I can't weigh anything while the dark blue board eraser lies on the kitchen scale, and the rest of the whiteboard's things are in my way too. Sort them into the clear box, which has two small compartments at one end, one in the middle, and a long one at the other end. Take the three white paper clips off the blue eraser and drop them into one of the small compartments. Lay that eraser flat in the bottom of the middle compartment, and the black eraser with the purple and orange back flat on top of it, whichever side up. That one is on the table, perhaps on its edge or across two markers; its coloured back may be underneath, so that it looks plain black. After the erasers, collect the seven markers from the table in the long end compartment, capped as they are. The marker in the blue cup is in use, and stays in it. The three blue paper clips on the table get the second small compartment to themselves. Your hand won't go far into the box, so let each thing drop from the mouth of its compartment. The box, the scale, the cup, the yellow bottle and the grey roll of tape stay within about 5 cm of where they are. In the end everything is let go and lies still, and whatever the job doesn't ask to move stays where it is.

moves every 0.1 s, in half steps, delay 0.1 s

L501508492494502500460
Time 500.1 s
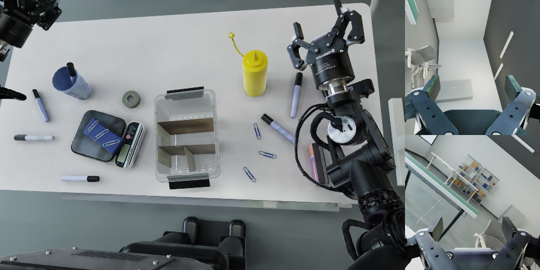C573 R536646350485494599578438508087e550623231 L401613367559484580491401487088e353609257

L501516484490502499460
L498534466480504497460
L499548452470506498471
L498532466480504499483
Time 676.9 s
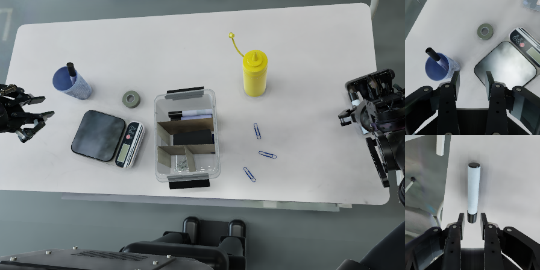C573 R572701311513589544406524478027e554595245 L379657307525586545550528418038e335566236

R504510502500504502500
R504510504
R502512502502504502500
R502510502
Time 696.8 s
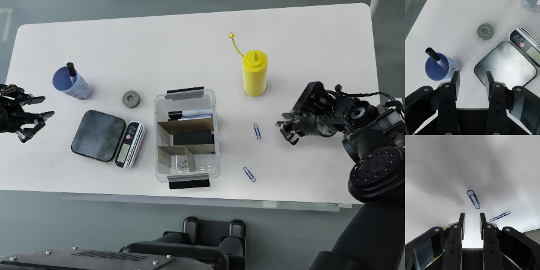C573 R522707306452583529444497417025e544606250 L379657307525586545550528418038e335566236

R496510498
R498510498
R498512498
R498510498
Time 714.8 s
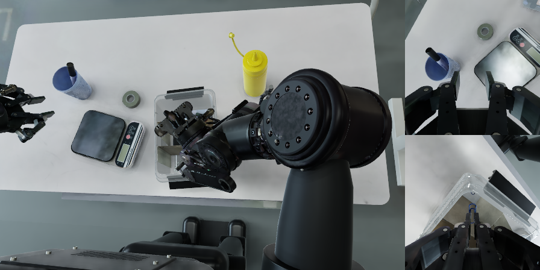C573 R468684278482598512426495433008e517572264 L379657307525586545550528418038e335566236

R500514498
R500514498e506520504
R500508498e508516501
hold
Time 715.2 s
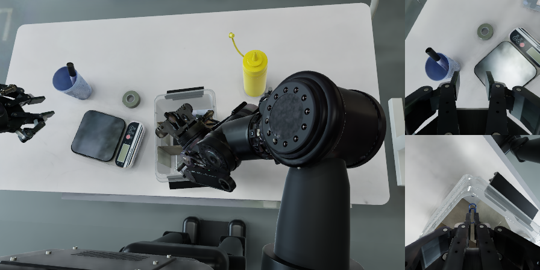C573 R468686278482598512427495432008e517574264 L379657307525586545550528418038e335566236

hold
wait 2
R500500502500500500517
R500500502500500500517
R498500500500500500514
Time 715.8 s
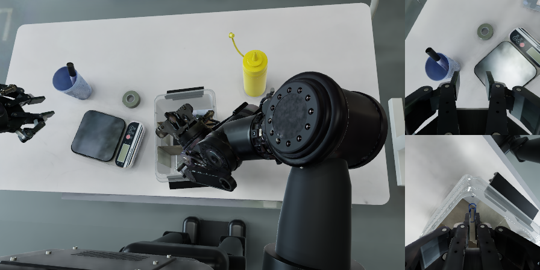C573 R468686278482598512426495432020e517575264 L379657307525586545550528418038e335566236

R498500500
hold
hold
hold
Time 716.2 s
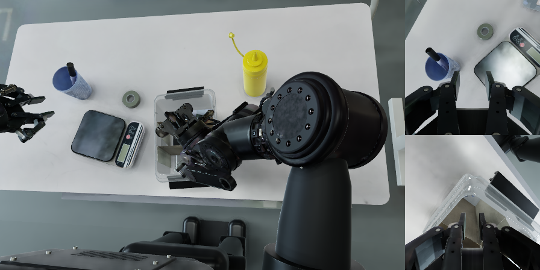C573 R468686278482598512426495433023e517574264 L379657307525586545550528418038e335566236

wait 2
R500488498
R502478498
R515458511502506500500
R525446520504512498500
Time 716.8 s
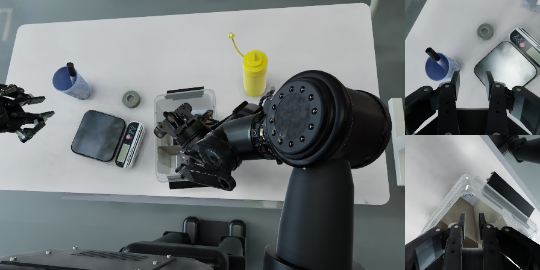C573 R469682278483598511425494434023e519572263 L379657307525586545550528418038e335566236

R542456535506516498500
R555474542508518499500
R559488542506518500500
R559496540506518500500
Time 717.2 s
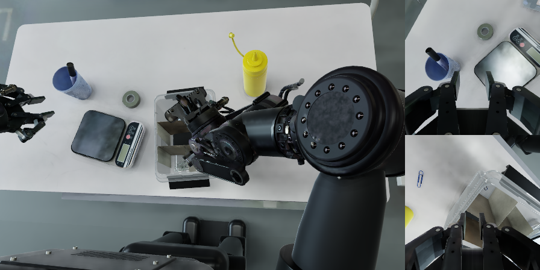C573 R478676285485597517418497442023e525567261 L379657307525586545550528418038e335566236

R561500546506518498500e523494490
R565506546506518498500e521496491
R542502531504512500500
R538518526504514500500
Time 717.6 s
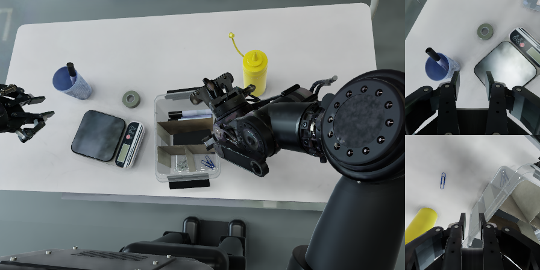C573 R489677293488597522413500452023e529567259 L379657307525586545550528418038e335566236

R542538529506516500500
R550546529506518500500
R542554523506518500500
R535562520506518500500
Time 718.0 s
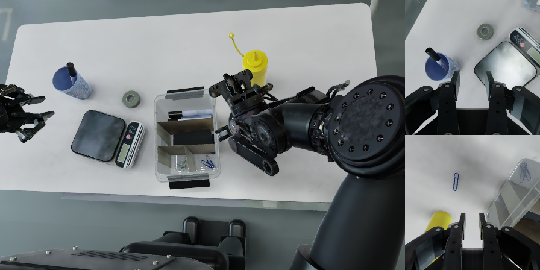C573 R496685299490596528407501462023e531573260 L379657307525586545550528418038e335566236

R533568514504516500500
R525550508502510500500
R518542507502508500500
R515538509504508500500
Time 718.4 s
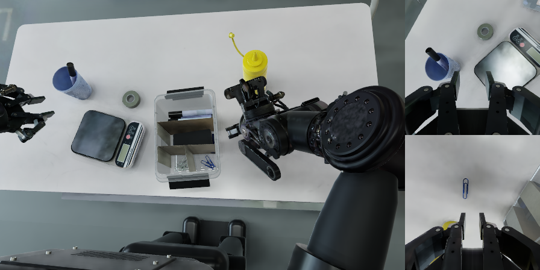C573 R501695302492595531404502471023e532581261 L379657307525586545550528418038e335566236

R515538507502508500500
R512532505502506500500
R510524505
R510520501500504500500
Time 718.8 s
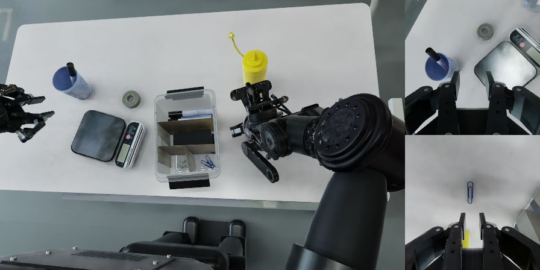C573 R503701303493594533403502475023e531587261 L379657307525586545550528418038e335566236

R508514501
R504514502
R504514504502502500500
R504516502
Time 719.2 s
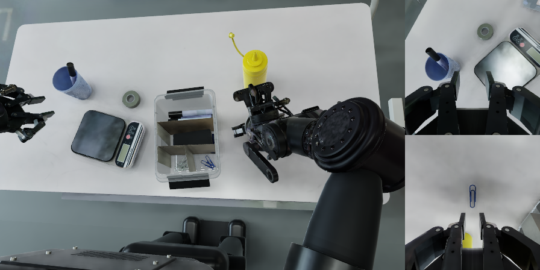C573 R504704304494594533403502477023e531589261 L379657307525586545550528418038e335566236

R506516502
R504510502
R504504500
hold
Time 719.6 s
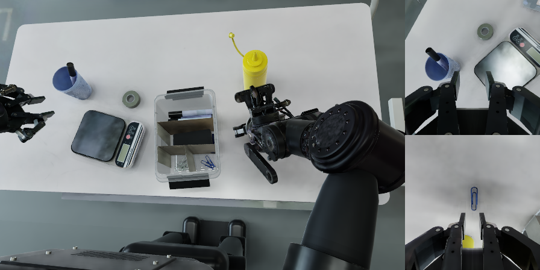C573 R504706304494594534403502478023e530592261 L379657307525586545550528418038e335566236

hold
R502512496
R501520492
R501522492
R500516494
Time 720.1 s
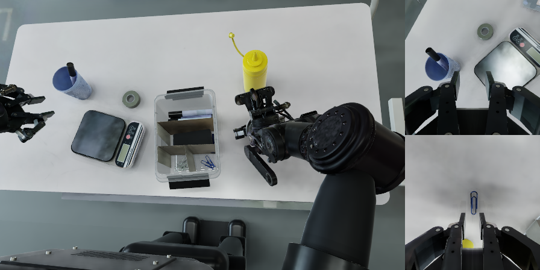C573 R505709303494594534403502477023e530593261 L379657307525586545550528418038e335566236

R500514496
R500514496
R502516496
R502512496
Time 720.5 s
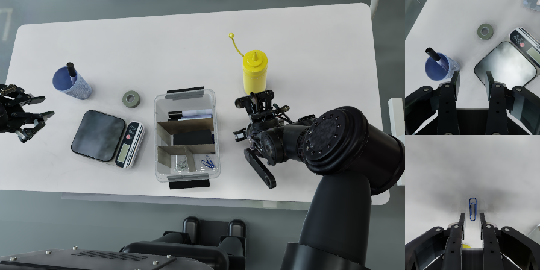C573 R504711302494594534403502477023e530596261 L379657307525586545550528418038e335566236

R502508496500502500500
R500508498
R500506500
hold
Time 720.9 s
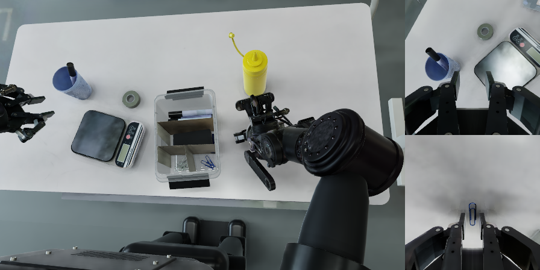C573 R504713302494594534402502478023e529597261 L379657307525586545550528418038e335566236

hold
hold
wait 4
R500502496500500500477
R500502496500500500477
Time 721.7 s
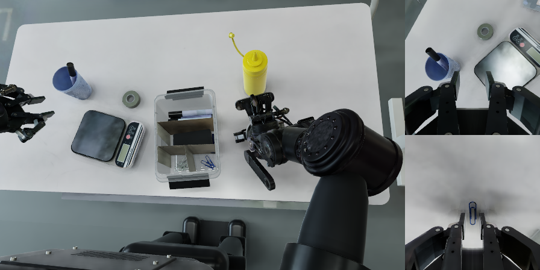C573 R504712302494594534402502478014e529597261 L379657307525586545550528418038e335566236

R504502496500500500486
R504502498500500500493
R504502498500500500493
R504502498500500500493
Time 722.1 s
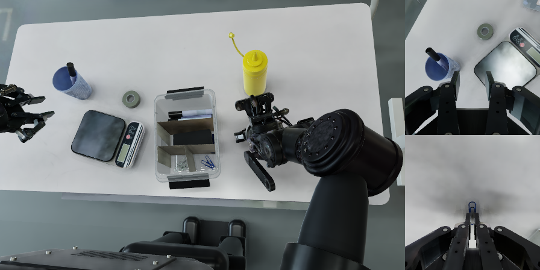C573 R504713302494594535402502478008e529597261 L379657307525586545550528418038e335566236

R504502498
R504502498
R504502496
R504502496
R504502498
R504502498
R504502498
R504502498
R502492496
R502480496
R494448494496496498493
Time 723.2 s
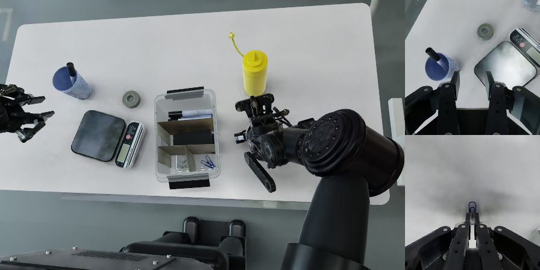C573 R504711301494594534403501478008e530594261 L379657307525586545550528418038e335566236

R488422495496494500493
R474398494496492502493
R467388486494490502493
R459384485494488502493
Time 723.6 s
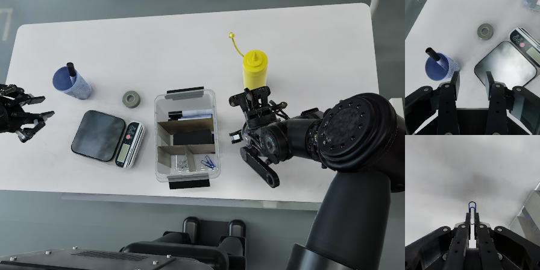C573 R499694297492596528404500472008e532581260 L379657307525586545550528418038e335566236

R459386485494488502493
R444408476494486502493
R434430468494486504493
R431462461494488504493
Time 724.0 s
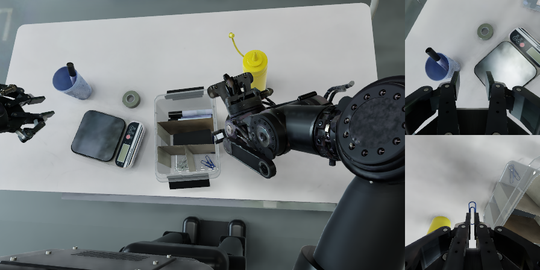C573 R489677291488597521407496464008e530568259 L379657307525586545550528418038e335566236

R435484464496490502493e455478509
R435494462496490502493e445482512
R458496477498492500493
R460506477496494500493
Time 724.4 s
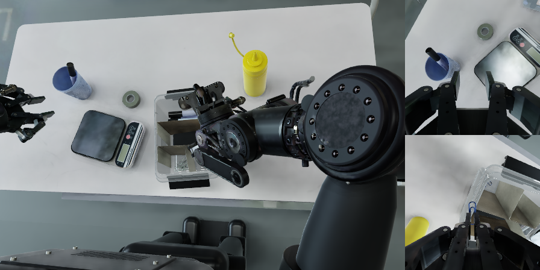C573 R478675284485597517409493459008e523564260 L379657307525586545550528418038e335566236

R456514475496494502493
R454516473496492502493
R473510482498494500493e470500506
R483516493498496502493e476504506
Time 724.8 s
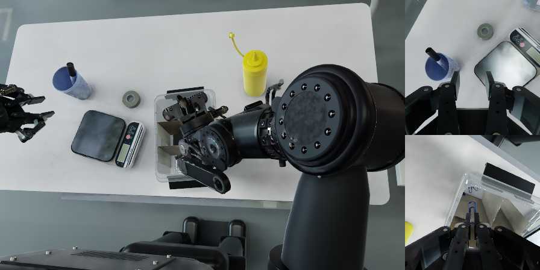C573 R470678279483598513411491456008e518566262 L379657307525586545550528418038e335566236

R494522498
R496524498
R496522496498498500493
R496518498
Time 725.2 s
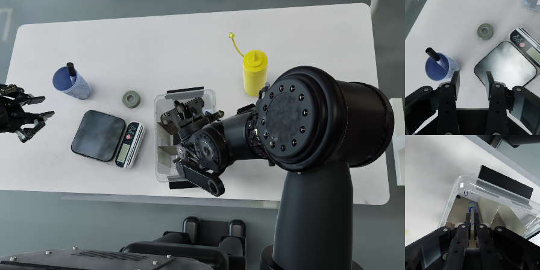C573 R469682278482598512412490455008e515568263 L379657307525586545550528418038e335566236

R498514498
R498514500
R500514502
R500514502
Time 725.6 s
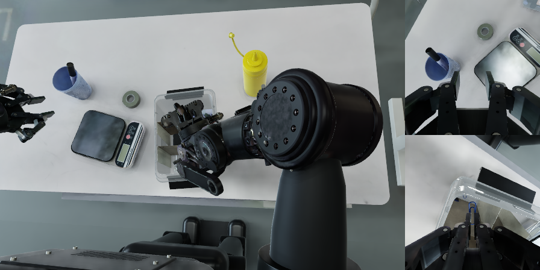C573 R468685278483598511412490454008e514571264 L379657307525586545550528418038e335566236

R500508500
hold
hold
hold
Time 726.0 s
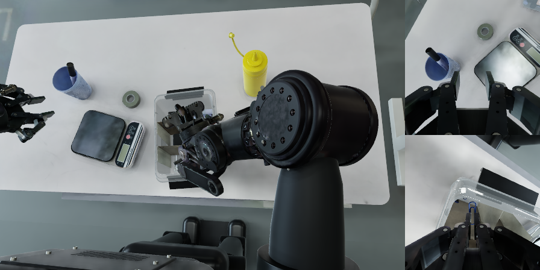C573 R468686278483598511412490454008e514572264 L379657307525586545550528418038e335566236

R500500502500498500517
R500500500500498500517
R500500502500500500514
hold
hold
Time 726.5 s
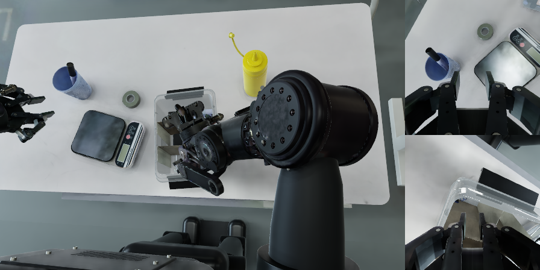C573 R468686278482598511412489454023e514572264 L379657307525586545550528418038e335566236

hold
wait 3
R502488498
R502478498
R514448505506500502500
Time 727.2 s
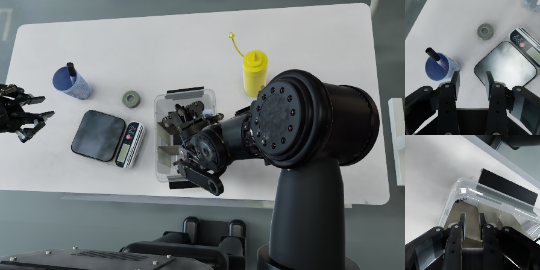C573 R469684277483598511412489454023e516569263 L379657307525586545550528418038e335566236

R525426510512500501500
R548416523518502503500
R564416528522502505500
R572438529520504503500
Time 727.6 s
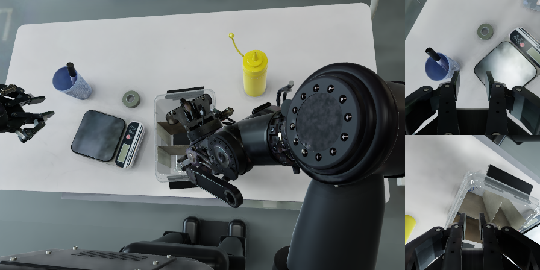C573 R478670280481596521412493453023e524559257 L379657307525586545550528418038e335566236

R568458525516504503500
R568468523514502503500
R545480515510502501500
R545482517510504501500e530486472
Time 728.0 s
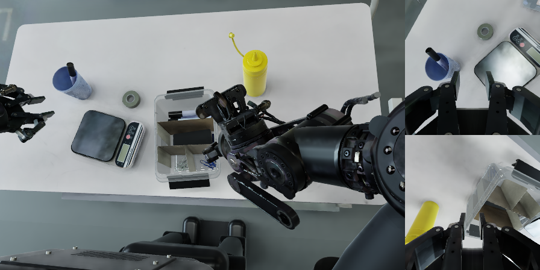C573 R490663285480593530412497453023e536553249 L379657307525586545550528418038e335566236

R555478520512502503500
R568474523514502503500
R547480517510502501500
R541484515510504501500
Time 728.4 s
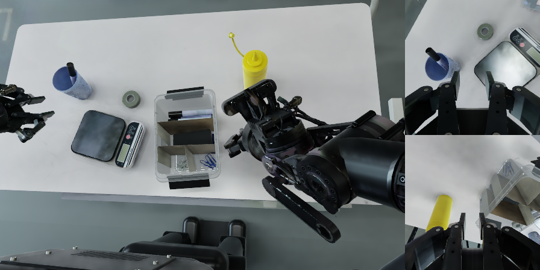C573 R501660288480590538411499454023e543551242 L379657307525586545550528418038e335566236

R541484513510502501500
R543484513508502503500
R533486512508502503500
R529488512506502502500
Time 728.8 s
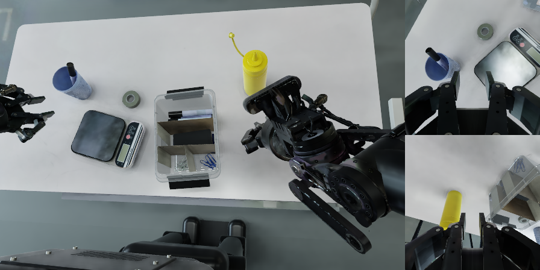C573 R508657291479588543411501454023e548551237 L379657307525586545550528418038e335566236

R519490509504502502500
R517492509504502500500
R515492507
R515492507504500500500
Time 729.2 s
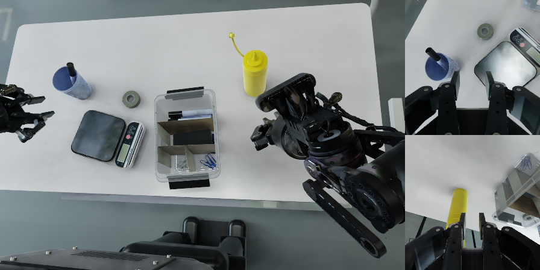C573 R512656292479587545411502455023e551551234 L379657307525586545550528418038e335566236

R517492507506500502500
R514494505
R510494505
R506496506
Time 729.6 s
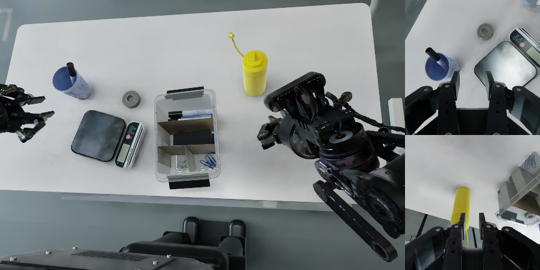C573 R514655293478586547411502455023e552551232 L379657307525586545550528418038e335566236

R502498502
hold
hold
hold
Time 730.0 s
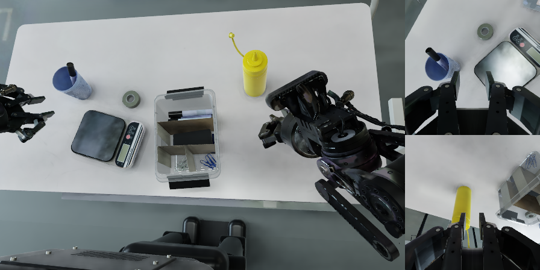C573 R514655293478586547411502455023e553551232 L379657307525586545550528418038e335566236

hold
hold
hold
hold
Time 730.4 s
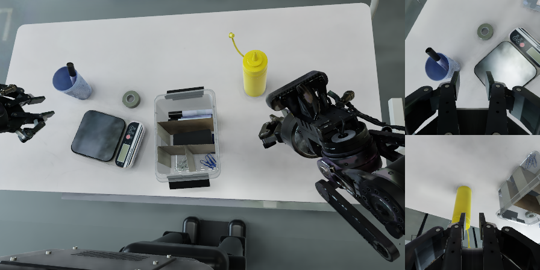C573 R514655293478586547411502455023e553551232 L379657307525586545550528418038e335566236

hold
hold
hold
hold
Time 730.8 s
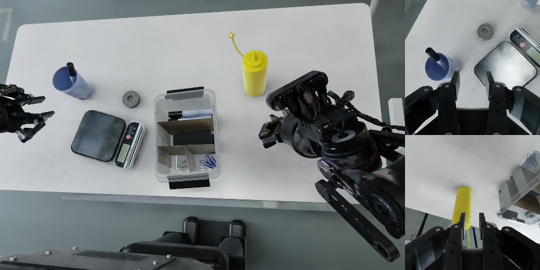C573 R514655293478585547411502455023e553551232 L379657307525586545550528418038e335566236

hold
hold
hold
hold
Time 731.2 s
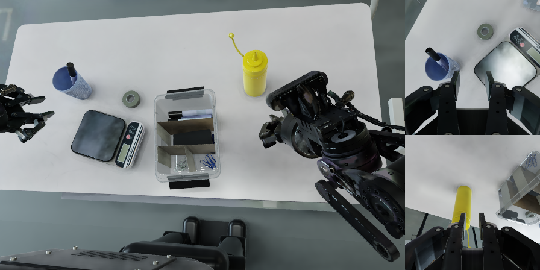C573 R514655293478585547411502455023e553551232 L379657307525586545550528418038e335566236

done
